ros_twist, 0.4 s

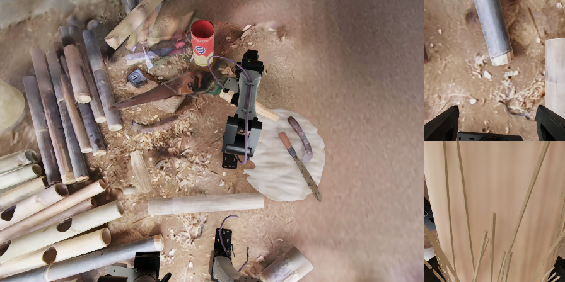R -26 -423 151, -7 -7 -100, -39 -92 9, 69. L 241 228 261, 25 2 -97, 8 -100 0, 61. Camera 68 -5 940, 3 -26 -96, -99 -11 0

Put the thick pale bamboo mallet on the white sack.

right_twist: {linear: {x: -0.171, y: 0.097, z: -0.001}, angular: {x: -0.08, y: 0.10, z: -1.16}}
right_gripper: {position: 0.041}
left_twist: {linear: {x: 0.000, y: 0.000, z: 0.000}, angular: {x: 0.00, y: 0.00, z: 0.00}}
left_gripper: {position: 0.062}
